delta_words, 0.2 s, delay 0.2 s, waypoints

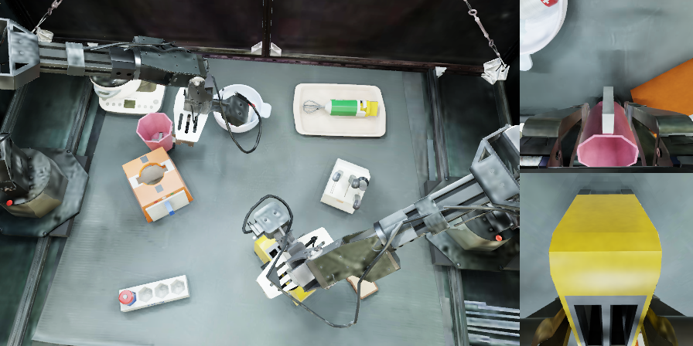R 59 814 179, -21 94 27, -80 0 -60, 48. L -149 787 460, -19 98 3, -7 1 -100, 36. Camera 877, 2 91 41, 100 -2 0

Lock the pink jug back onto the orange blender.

R up 1 tipaway 0 close 44 L left 5 down 7 near 1 tipnear 1 tipleft 1 close 1
